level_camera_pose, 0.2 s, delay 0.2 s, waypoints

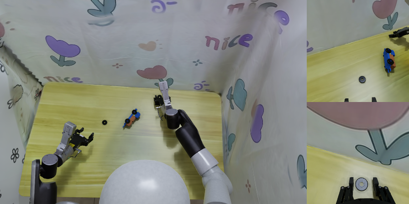R 57 1229 549, -18 64 74, 97 0 24, 40. L -306 1132 312, 35 62 71, 90 0 -44, 49. Camera 1248, 1 92 39, 100 -1 0
R514807387482564574597500524040 L424783328535562571590500456049

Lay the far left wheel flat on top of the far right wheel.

R514808387482565574597500524019 L423783328535562571590501456050
